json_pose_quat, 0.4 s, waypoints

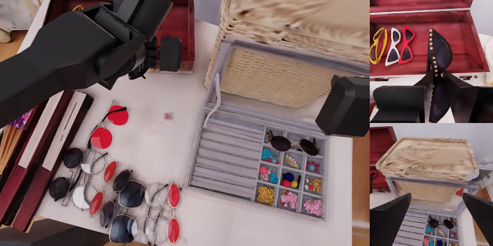R 357 -298 298, 79 1 -61, 1 -100 0, 86. L 489 51 119, 61 3 -80, 4 -100 -1, 12. Camera 201 -49 557, 29 -4 -96, 9 -99 7
{"right": {"position": [0.357, -0.298, 0.298], "rotation": [0.002, -0.897, -0.005, -0.442], "gripper": 0.086}, "left": {"position": [0.489, 0.051, 0.119], "rotation": [0.012, -0.947, -0.017, -0.320], "gripper": 0.012}}

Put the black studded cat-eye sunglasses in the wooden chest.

{"right": {"rotation": [0.002, -0.897, -0.006, -0.441]}, "left": {"position": [0.583, 0.096, 0.117], "rotation": [0.021, -0.929, -0.033, -0.369], "gripper": 0.000}}
